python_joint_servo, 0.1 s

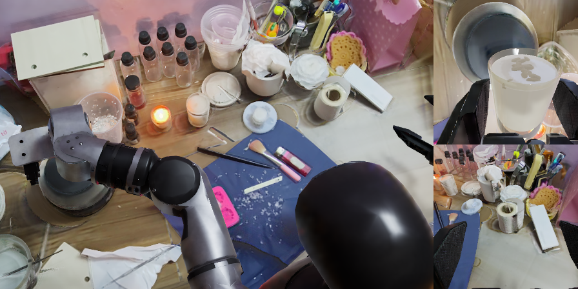R joints 5 -25 -57 -33 19 52 69, 230 -274 178, 88 38 -29, 39 -92 -5, 82. L joints -103 18 102 32 15 59 64, 380 290 154, 27 16 -95, 96 -9 26, 49. Camera -43 183 987, 38 -14 -91, -35 -94 0
right.servo_j([0.093, -0.445, -0.997, -0.572, 0.327, 0.902, 1.197])
right.gripper.move(0.082)
left.servo_j([-1.801, 0.309, 1.774, 0.557, 0.258, 1.023, 1.122])
left.gripper.move(0.049)

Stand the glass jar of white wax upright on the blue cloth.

left.servo_j([-1.744, 0.319, 1.680, 0.531, 0.263, 1.147, 0.968])
left.gripper.move(0.007)
